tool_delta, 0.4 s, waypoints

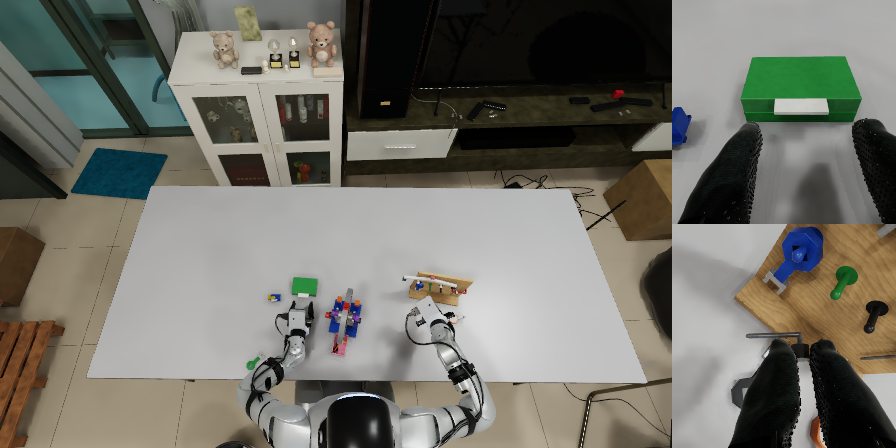R 305 1083 311, 1 64 77, 83 -43 35, 9. L -111 1134 332, 6 26 96, 100 0 -6, 47. Camera 1169, 0 87 49, 100 0 0

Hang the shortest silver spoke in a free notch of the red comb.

R522556456455493471491 L500500500500500500501
